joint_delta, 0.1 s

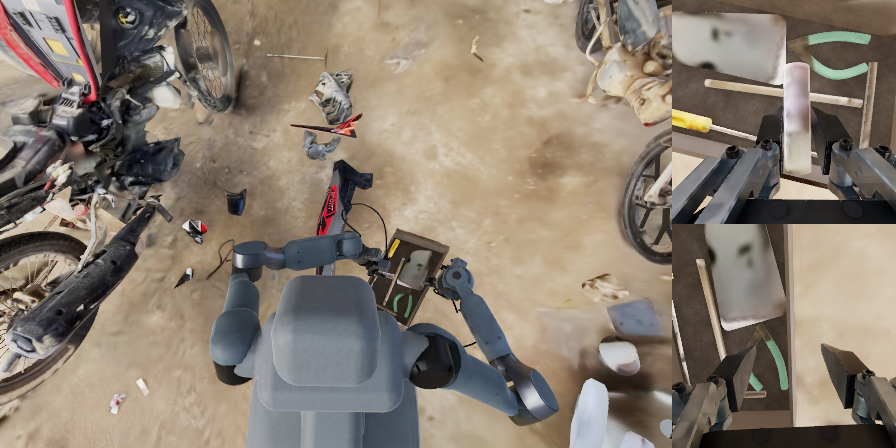R joints -92 36 33 113 120 -38 62, 270 -384 165, 13 3 -99, -52 -85 -9, 56. L joints 12 -79 63 -73 -20 26 38, 332 -206 134, -15 -53 -83, -96 28 -1, 20. Camera -28 -19 1522, 39 1 -92, 1 -100 -1

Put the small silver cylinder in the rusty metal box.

R500500500500500500500499 L536444516594513463481480
